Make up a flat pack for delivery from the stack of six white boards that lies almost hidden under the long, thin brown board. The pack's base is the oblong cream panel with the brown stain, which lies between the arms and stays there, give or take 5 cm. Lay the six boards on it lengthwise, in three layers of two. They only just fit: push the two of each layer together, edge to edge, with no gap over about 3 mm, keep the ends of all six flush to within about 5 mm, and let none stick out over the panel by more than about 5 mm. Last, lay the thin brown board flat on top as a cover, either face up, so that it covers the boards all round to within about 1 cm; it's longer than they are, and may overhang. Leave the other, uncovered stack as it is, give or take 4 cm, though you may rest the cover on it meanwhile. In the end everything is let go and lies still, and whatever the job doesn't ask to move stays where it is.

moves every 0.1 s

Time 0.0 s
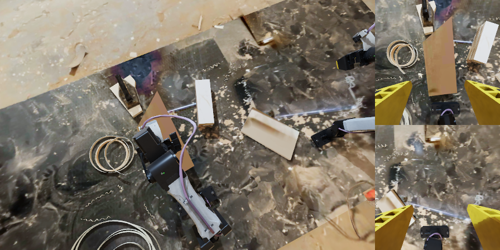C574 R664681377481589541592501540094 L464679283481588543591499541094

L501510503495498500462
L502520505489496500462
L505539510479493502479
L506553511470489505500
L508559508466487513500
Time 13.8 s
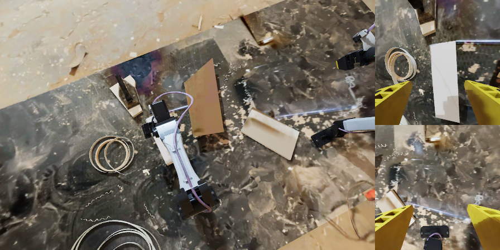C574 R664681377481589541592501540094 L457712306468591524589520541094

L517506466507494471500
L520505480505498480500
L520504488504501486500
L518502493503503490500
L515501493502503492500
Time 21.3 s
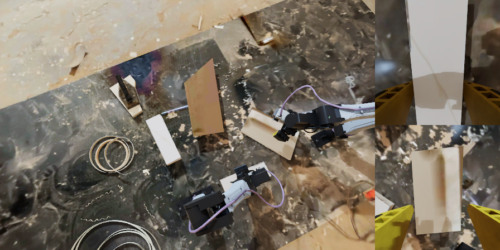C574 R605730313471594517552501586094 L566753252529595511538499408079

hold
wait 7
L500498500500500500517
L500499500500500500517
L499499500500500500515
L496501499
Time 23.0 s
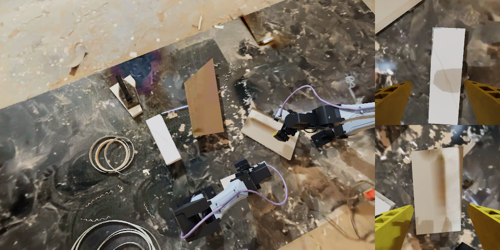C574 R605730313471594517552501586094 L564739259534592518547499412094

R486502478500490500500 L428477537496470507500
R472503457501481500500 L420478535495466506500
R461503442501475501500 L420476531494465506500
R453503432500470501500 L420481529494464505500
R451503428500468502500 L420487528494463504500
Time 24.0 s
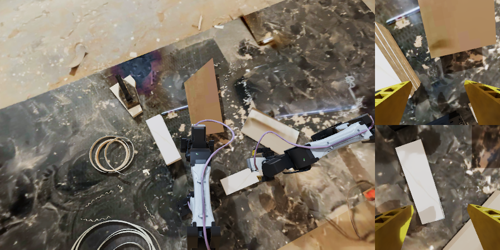C574 R573733263464593495485499599094 L500722292500594535600500502094

R473508447500471497500 L424491524496472499500
R488514467501479496500 L425492516496475499500
R497519481501486496500 L425494511495477498500
R505518493501492496500 L437498505495481498500
R504512496500495497500 L447500502495484497500
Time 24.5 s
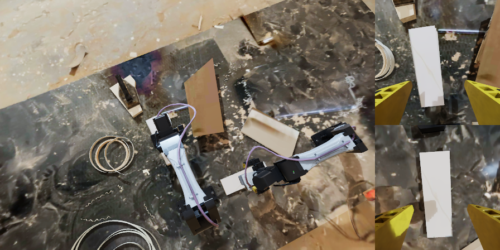C574 R567736252467594491466497594094 L467716300486593533592500539094

R503507497499496498500 L468511499495491497500
R503506497499497498500 L482520497495495497500
R503506497499497498500 L495521496496499497500
R503506497499497498500 L499518497496500497500
R502506498499498498500 L501516497496501497500
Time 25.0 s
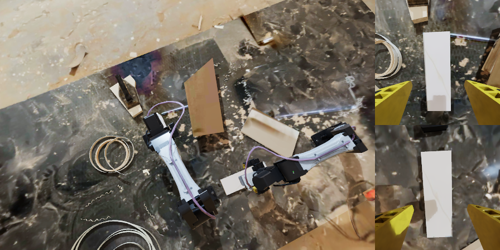C574 R567737252467594489464498593094 L460717300484593532589500545094

R502506498 L502516496496501497500
R501505499 L502516496496501497500
R501503500 L502516496496501497500
L502515496496501497500
L502510497497501498500
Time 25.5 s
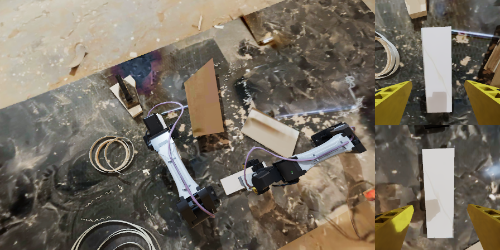C574 R567738251469594489463499593094 L461720299486595529589500545094

L502504499
hold
hold
hold
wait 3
R499509500 L500510499500499500500
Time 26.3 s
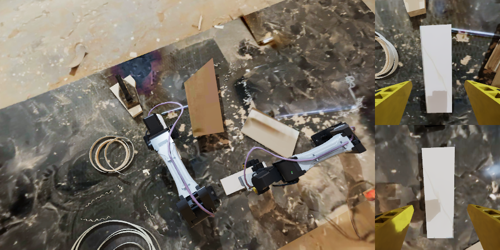C574 R567738251469595489463499593094 L461721299486595529590499544094

R500519500 L499521499
R500532500 L498533499500498500500
R498538499 L497538502
R495533497 L495532506503497501500
R494527497 L494524507503498502500
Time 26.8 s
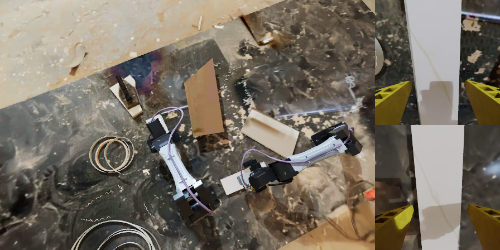C574 R569751252471595490463499593094 L462735297488596525590499545094

R493514497 L493510509504498502500
R494505497 L493502508504498502500
R494500497 L495499506503498502500
R497501498 L496499503
R498501499 L497500501
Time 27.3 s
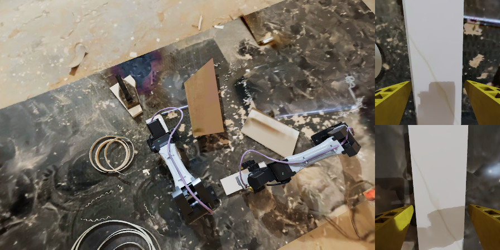C574 R568753252469594489463499593094 L461736299487595528590499545094

R499502499 L498500501
hold
hold
hold
hold
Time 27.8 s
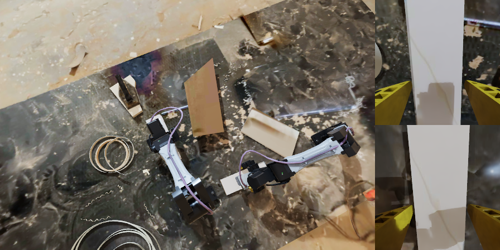C574 R568754251469594489463499593094 L461736299486595529589499546094

hold
hold
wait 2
R499499500500500500460 L500501499500500500460
R499499500500500500460 L500501500500500500460
R499499500500500500460 L500501500500500500460
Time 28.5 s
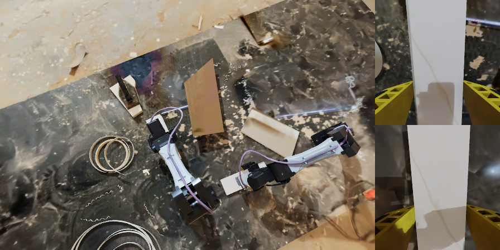C574 R568754251469595489463499593079 L461736299486595529589499546079

R499499500500500500460 L500501500500500499460
R500487501500500500460 L501488500500500499460
R500474502 L502476500
R509465516500507500490 L518467498500505500490
R516457529499514501490 L533460498501510500490
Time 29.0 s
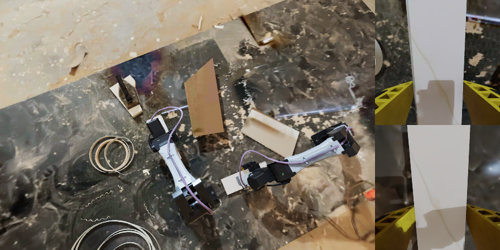C574 R570752252472596490464499593079 L463735297488596525589499545079

R530459552498526502490 L557463496503518501490
R539458569498534504490 L574467495505524502490
R538461581499541507490 L582476487505528501490
R533466583499544509490 L584486477502530500490
R531471579500544510490 L580489470501531500490
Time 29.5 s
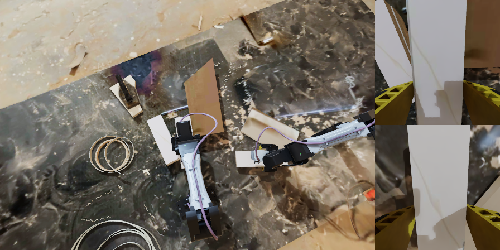C574 R588745278475597502504499600079 L493728293497596529599500511079

R534475577500543509490 L579489468502533500490
R531480570500541508490 L577488464503535499490
R529486564501539508490 L575489462503536499490
R518501546501527507490 L574494460503538499490
R511514530502517506490 L573498460503538499490
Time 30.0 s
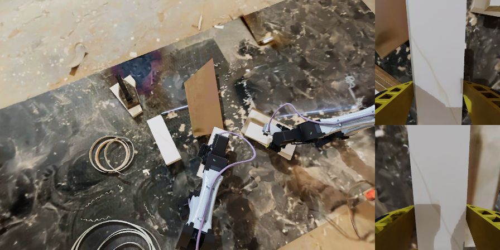C574 R601745301477596514547498588079 L526728278513596526591499458079

R503516516502508506490 L571508460502537498490
R496512510502505507490 L569515463503536497490
R493504507502503507490 L569521464503534496490
R496501507502503505490 L570524465504533496490
R499500507501503503490 L566522467504531494490
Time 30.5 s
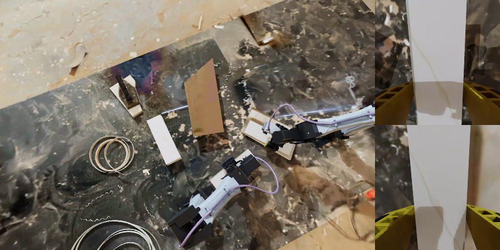C574 R600749303473595515550501587079 L552739258521597513557499418079

R501499507501503502490 L563519470504529492490
R501499506502502502490 L548521482504518492490
R502499506502502502490 L537524490504510492490
R502499506 L524521498504504492490
R502498505 L518514502504502492490
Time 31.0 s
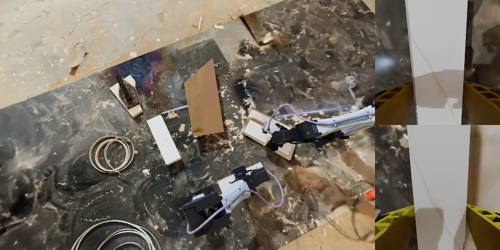C574 R600749303472595516550501586079 L563752251524597509539499408079

R502497504 L517503504503501492490
R502498504 L512499502502501495490
R501497503 L509496501501501496490
R500498501 L508496501501501497490
R499497500 L508496500501501497490
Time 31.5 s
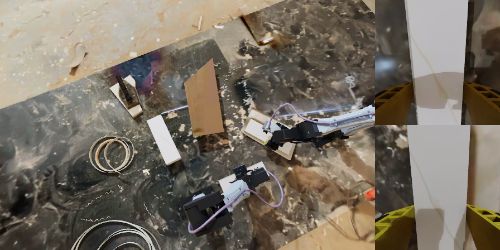C574 R600749304472595517551500586079 L564753252527596511539499408079

R499497500 L508496500501501497490
R499497500 L508496501501501497490
R499498499 L507496501501501497490
R499498499 L506496501
R499498499 L506496502
R499498499 L506496502
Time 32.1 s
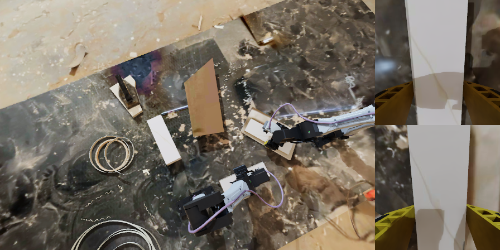C574 R600749305472594517552500586079 L565753251528595511538499408079

L504497502
L503497501
L502498501
L501498501
L501498501
L501498501
L501498500
L501498500
L501498500
hold
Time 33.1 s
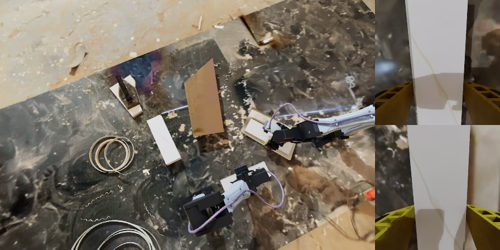C574 R601749305472594517552500586079 L566753252530595512538499408079

hold
hold
hold
hold
R499500500499500500516 L498500500500500501517
R499500500499500500516 L498499499500500501517
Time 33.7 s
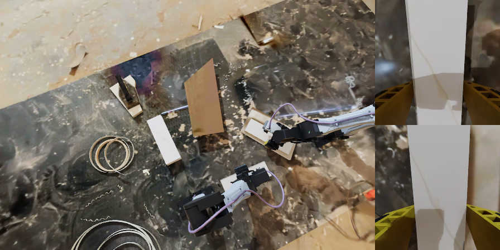C574 R600749305472594517552500586086 L567752252530595512538499408086

R499500499499500500515 L498499499500500500516
L496501499
R502503500 L494491499
R502503500 L492479499499500503500
R502503500 L480468512499492502500
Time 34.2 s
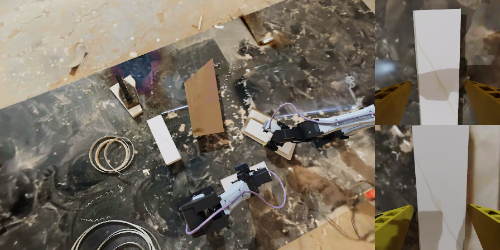C574 R600748304471594517552501586094 L567747252532594513539499408094

R502503500 L468463524499484502500
R502489498 L444469536498474504500
R501476497 L430475540496469506500
R491468482500492499500 L422476538496466506500
R482466467500484500500 L422475535495465505500
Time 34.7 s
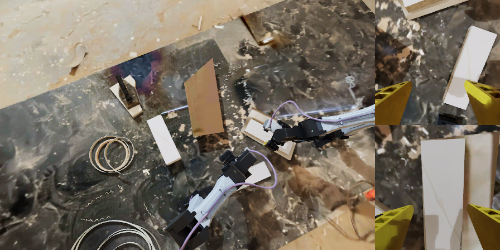C574 R597741303469594516550502587094 L547732270526593526572499430094

R472477445501472498500 L421479532495464504500
R467491430502464496500 L420486531495463503500
R464504423503460493500 L420496530495463503500
R464509423503458493500 L422501530495464502500
R464506425503458494500 L424502532496466501500
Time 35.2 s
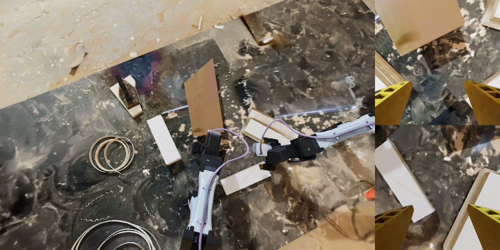C574 R579734275464593502509502600094 L513726285507594533598500480094

R464503426503458496500 L423502534497467500500
R471505434503462496500 L422498532498470500500
R480509443503466495500 L421494531500471500500
R493519463503475494500 L422491526500474500500
R501527477503483493500 L422492520500476500500
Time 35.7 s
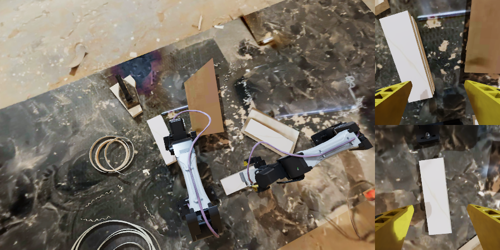C574 R565732253463592489470500595094 L480722297492594532596500526094

R508527489503490493500 L433495513499480499500
R507521492502493494500 L443500507498483499500
R506515492501495496500 L464510502497490498500
R504511492501496497500 L479518500497494498500
R504511492501497497500 L491519499497498498500
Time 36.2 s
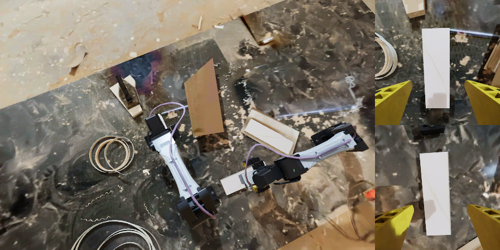C574 R566735253467594489465499594094 L461721300485594530590500544094

R504511493501497497500 L495515500
R505512494501497497500 L498513498
R505509496 L498513497497500498500
R502505499 L499514497497500498500
L499514497497500498500
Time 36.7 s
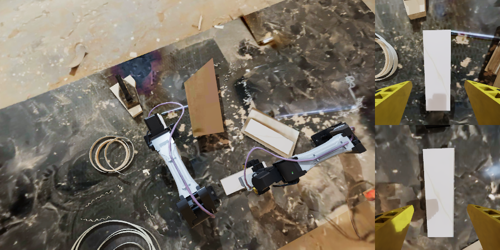C574 R567737251470595489462499593094 L461722300485594531589500545094

L500513497497500498500
L500509497
L500504498
hold
hold
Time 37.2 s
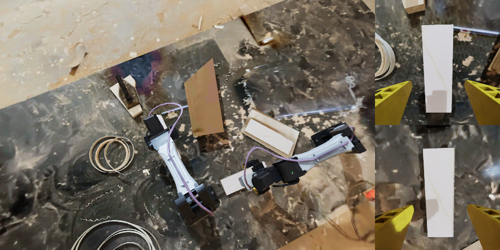C574 R568738251470595489462499593094 L460725300486595528589499545094

hold
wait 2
R500511501 L500510500
R499521501 L500521500
R499535501 L500534500
R498543501 L498540502
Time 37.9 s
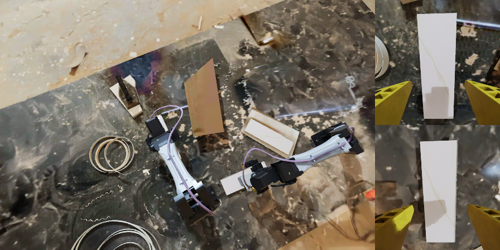C574 R568744252471595490462499593094 L461733298488596527589499545094

R497538500 L497533505
R495529499498500503500 L495524507503500502500
R493514497498500504500 L494509509505500502500
R492503497498500504500 L495502508504500502500
R493499497498500503500 L496499506503500502500
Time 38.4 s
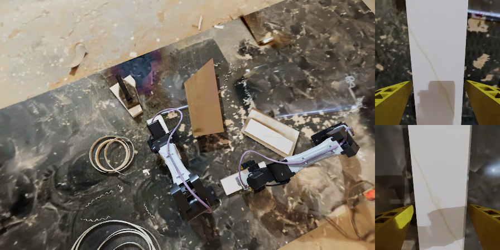C574 R568753251471595489462499593094 L461741299487595528589499545094

R496500499 L498499504
R497500500 L499500502
R497500500
hold
hold
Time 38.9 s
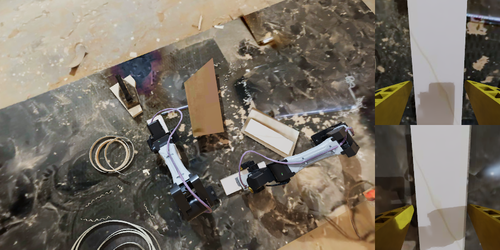C574 R567753251470595488462499593094 L460740299486595529589499545094

hold
R502501500
R502501501
hold
hold
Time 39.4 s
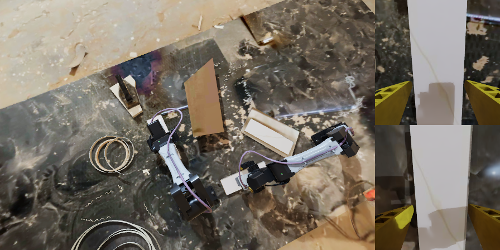C574 R568754251470595488462499592094 L460740300486595529589499545094

hold
hold
R500499500500500500460 L500501500499500500460
R500500500500500500460 L500501500500500500460
R500500499500500500460 L500501500500500500460
R500500500500500500460 L500501500500500500460
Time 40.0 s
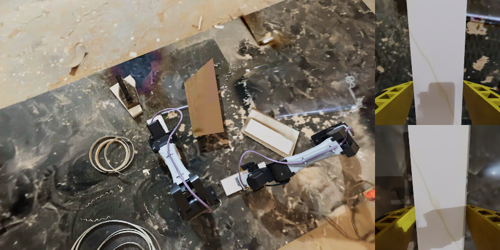C574 R568754251470595488462499592079 L460741300486595529589499545079

R500488501500500500460 L501488500500500500460
R501476502 L502476500
R509466514500505500490 L518464498500505500490
R517457527500510501490 L534453497500510500490
R530458549499518502490 L559452496503518501490
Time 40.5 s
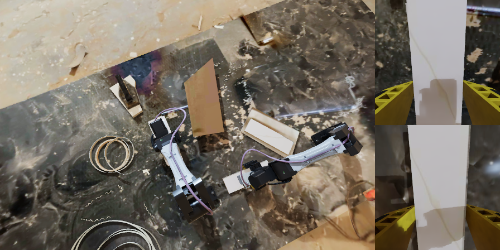C574 R573752255474596491464499593079 L467736298490596525592499539079

R536460565499525504490 L573454495505523501490
R534463573498529507490 L581465487505527501490
R528466573499531510490 L583479476502528500490
R525470571499531511490 L581489466500530499490
R527473571500531511490 L578490463501531499490
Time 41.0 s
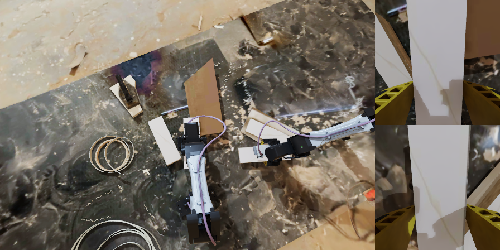C574 R592746284475597500497499600079 L500728291501596529600500499079

R528475571500531510490 L575489462503533499490
R529476573501530510490 L575489461503535499490
R532480574502530508490 L574494460503536499490
R535483574502530506490 L573499460502536498490
R531487565503527506490 L570509460502535498490
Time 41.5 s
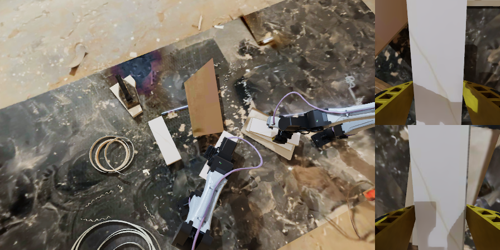C574 R608743313474596510535500594079 L532729274516596523584499446079

R527491558503524506490 L568515462503534497490
R517504539503516505490 L568520464503532496490
R507515524503509505490 L569523466504530495490
R496515513503503506490 L565522469504528494490
R489510508503501507490 L561520470504526492490
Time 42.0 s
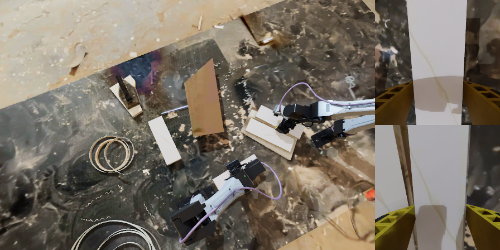C574 R616748325476596515551500586079 L556742255522597510548499412079

R487504506503501506490 L547522482504516492490
R492501504502500504490 L535525491504508491490
R495499503502500502490 L523521500504502492490
R497498503 L518515504503499492490
R497498503 L517503505503498492490
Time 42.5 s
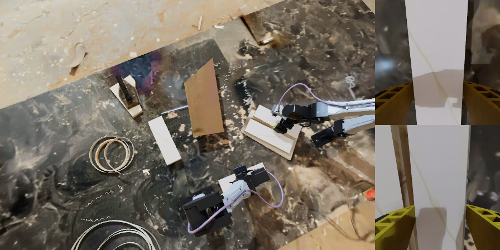C574 R614749326473595516551501586079 L564753251526596509537499407079

R497498503 L511499504502498495490
R497498503 L507496502501499496490
R497498503 L506496501501499497490
R497498503 L506496501501499497490
R497498503 L506496502501499497490
R497498503 L506496501501499497490
R497498503 L506496502501499497490
R498498502 L506496502501499497490
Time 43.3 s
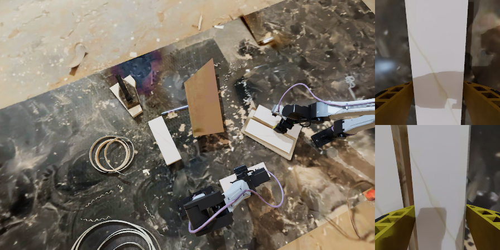C574 R614749326473595516551500586079 L565753251528596510538499407079

R498498502 L504497502
R498499502 L504497502
R498499502 L503497501
R498499502 L503497501
R498499501 L503497501
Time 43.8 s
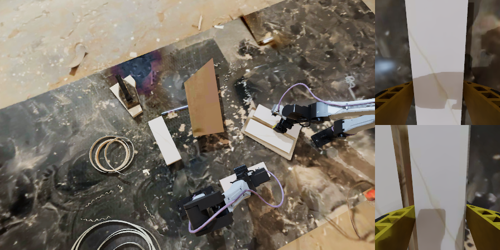C574 R614749327472595517551500586079 L566753251528595510538499408079

L503497501
L502498501
hold
hold
L497500499
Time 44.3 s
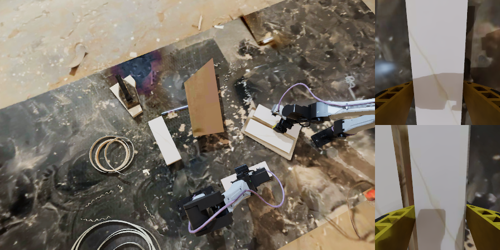C574 R614749327472594517551500586079 L567752252531594512538499408079

L497500499
L497501499
L496501498
L496501499
L497501499
L498501499
hold
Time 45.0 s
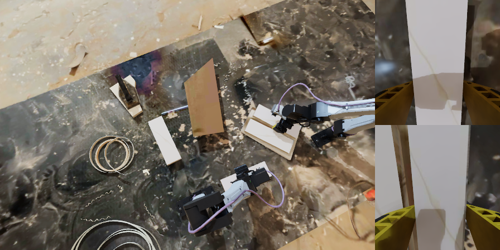C574 R614749327472594517551500586079 L567752252530595511538499408079

hold
hold
hold
hold
R500499500500501501514 L500500500500500500517
R500499500500501500510 L500499500500500500517
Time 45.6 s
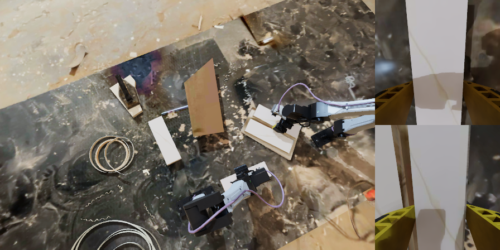C574 R613749327471594518551500586084 L566752252530595511538499408086

R500499500500501500509 L500499500500500500515
R503500498
R505489498 L499487501
R505478498 L498474501
R507475501499492497500 L485464513500492500500
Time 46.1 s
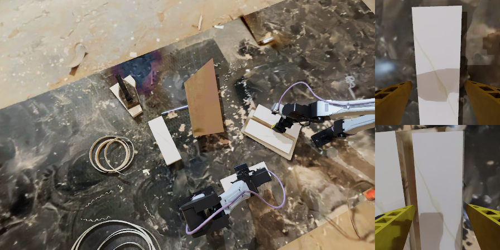C574 R611745327470594518552500586089 L567748252531594512539499408094

R510478503500485495500 L471461524500485501500
R516489505500470490500 L447468536498475503500
R518497505501458486500 L433473540497470505500
R519500505501449485500 L425474538496466505500
R518503504501443484500 L424472534496465505500
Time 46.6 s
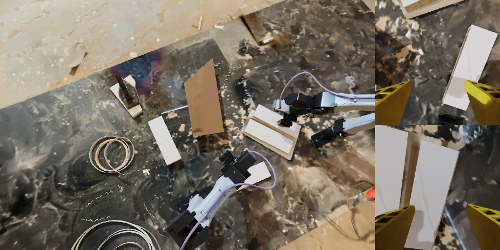C574 R614740334473595514520491598089 L547733270526593525571499430094

R519505504501440483500 L424476532495464504500
R519506503500438483500 L423482531495463503500
R520505503500436483500 L421493530495463503500
R520505503500435483500 L422499531495464502500
R520505502499437483500 L423502532496466501500
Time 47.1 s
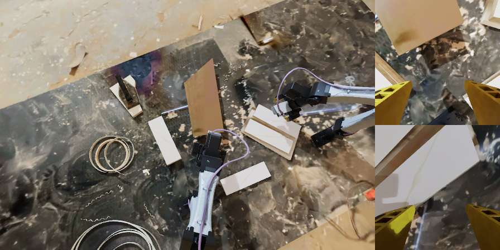C574 R618740341485599506452487587089 L514726284507594533598499480094

R520506500498440483500 L424503534497467500500
R519514499498453486500 L424502533498470500500
R520521498497464488500 L423500533500472500500
R518526496497478491500 L422498528501474500500
R516529494496486493500 L422497523501476500500
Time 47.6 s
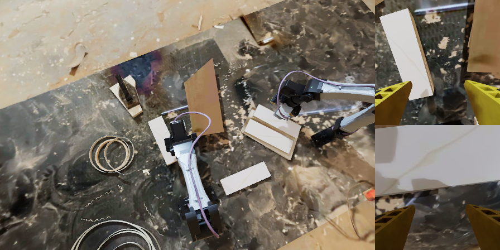C574 R620745345493600504418492556089 L481727295492595530597500526094

R510524485496492494500 L432497516501480500500
R504515479496495495500 L442498513500483500500
R499509473496497496500 L463506508500490499500
R497507467495498496500 L477514505499494499500
R499507469495499495500 L490515502
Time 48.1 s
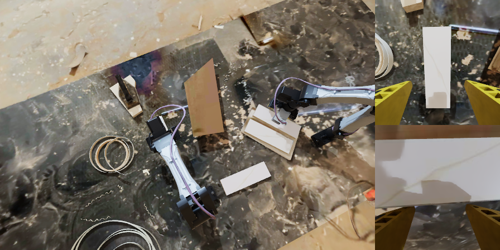C574 R617748340494600505414492551089 L462726299485594530590500544094

R501507472495500495500 L496512502
R504506479495501495500 L498511500
R505504485495501496500 L499510499
R507504488495501496500 L499511498
R507503489495500496500 L499511498498500498500
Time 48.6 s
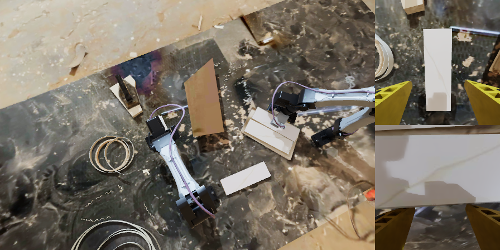C574 R616749336495600505415493552089 L461727300485594530589500545094

R507503489495500496500 L500510498
R507503489495500496500 L501507498
R507503489495500497500 L502504499
R506503490495499497500 L501502500
R505502493496499498500
